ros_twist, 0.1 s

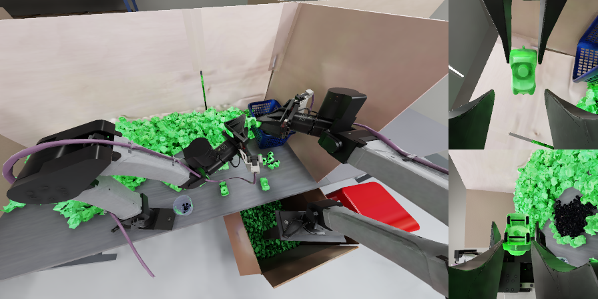R 259 -111 287, 55 82 -16, 7 -24 -97, 31. L 257 -58 278, 60 -75 26, 10 -26 -96, 61. Camera -75 -1 569, 61 3 -79, 3 -100 -2

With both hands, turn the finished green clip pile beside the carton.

right_twist: {linear: {x: 0.000, y: 0.000, z: 0.000}, angular: {x: 0.00, y: 0.00, z: 0.00}}
right_gripper: {position: 0.025}
left_twist: {linear: {x: 0.021, y: -0.016, z: 0.007}, angular: {x: 0.00, y: 0.00, z: 0.00}}
left_gripper: {position: 0.062}
